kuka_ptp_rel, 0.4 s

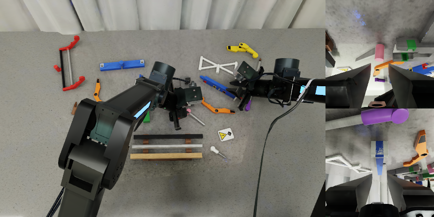R joints -12 139 78 -3 -42 -53, 493 -237 52, 46 59 -66, -78 63 1, 27. L joints -27 146 98 -21 31 55, 427 -68 49, 4 -59 -80, 100 3 2, 26. Camera 148 36 761, 37 -4 -93, -9 -100 0

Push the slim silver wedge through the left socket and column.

R: GRIP(26.4)
L: PTP_REL {A1 -0.34, A2 2.09, A3 0.80, A4 1.35, A5 -0.09, A6 -0.25}
L: GRIP(26.0)
